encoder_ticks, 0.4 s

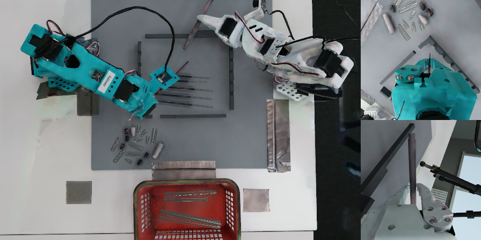R joints 32 -35 91 -34 6, 102 -39 69, 44 81 -39, 13 37 92, 9. L joints 33 -19 38 60 -13, -87 58 50, -10 -16 -98, 66 73 -19, 1. Camera -117 -19 865, 1 2 -100, 5 -100 -2
2409,1655,3085,1664,2115,9,2425,1827,2477,2725,1897,1

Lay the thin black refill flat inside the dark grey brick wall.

2409,1655,3085,1664,2115,0,2330,1878,2438,2781,1638,0
